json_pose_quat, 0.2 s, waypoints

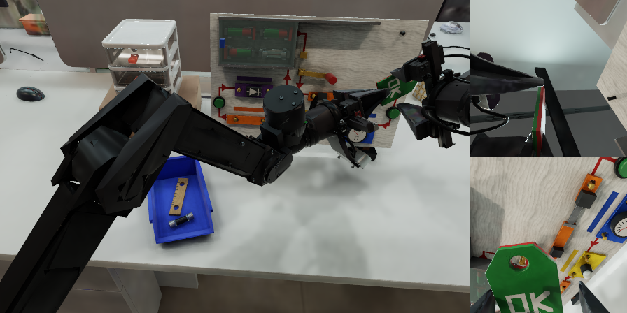R 425 -226 239, 90 25 -36, -23 -42 -88, 59. L 422 -195 231, 36 -89 29, 91 27 -32, 5. Camera -30 33 483, 74 3 -67, 5 -100 1
{"right": {"position": [0.425, -0.226, 0.239], "rotation": [0.385, -0.733, 0.376, -0.415], "gripper": 0.059}, "left": {"position": [0.422, -0.195, 0.231], "rotation": [0.578, 0.243, 0.546, -0.555], "gripper": 0.005}}

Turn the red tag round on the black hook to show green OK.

{"right": {"position": [0.428, -0.225, 0.244], "rotation": [0.387, -0.728, 0.375, -0.423], "gripper": 0.033}, "left": {"rotation": [0.579, 0.244, 0.546, -0.554], "gripper": 0.000}}
